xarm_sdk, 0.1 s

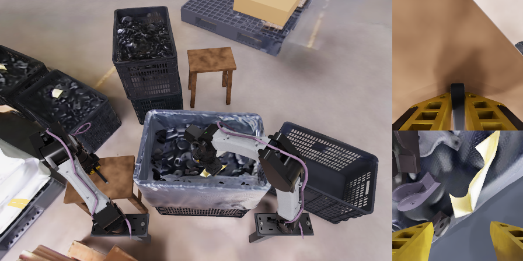R 220 -23 595, -3 2 -100, -73 -69 1, 59. L 281 528 413, -2 -7 -100, 73 -68 3, 12. Camera -137 22 1464, 52 0 -85, 0 -100 0
right.set_servo_cartesian([219.8, -23.2, 595.3, 179.4, 1.9, -46.7])
right.set_gripper_position(529)
left.set_servo_cartesian([281.5, 528.4, 413.3, 178.2, 3.4, 46.7])
left.set_gripper_position(111)

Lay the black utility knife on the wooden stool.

right.set_servo_cartesian([217.7, -25.5, 594.9, 179.0, 2.0, -47.0])
right.set_gripper_position(518)
left.set_servo_cartesian([281.5, 528.4, 413.3, 178.2, 3.4, 46.8])
left.set_gripper_position(57)
